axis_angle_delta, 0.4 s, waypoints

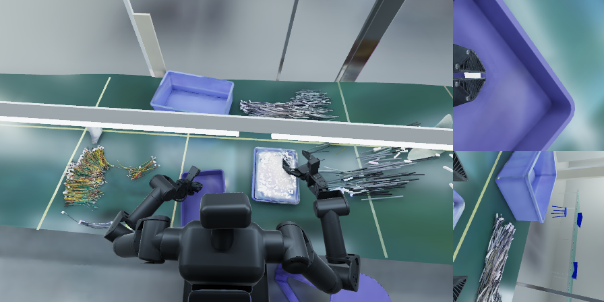R 490 -320 275, 86 41 -30, 44 -90 5, 108. L 387 168 31, 43 -30 -85, -54 -84 2, 9. Camera -110 -24 1345, 49 3 -87, 5 -100 -1

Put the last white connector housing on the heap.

right position: 0.0 0.0 0.0; rotation: -0.57 -0.61 -0.56 0.1
left position: 0.3 -5.2 5.4; rotation: -0.50 -0.58 -0.65 7.8; gripper: 0.0
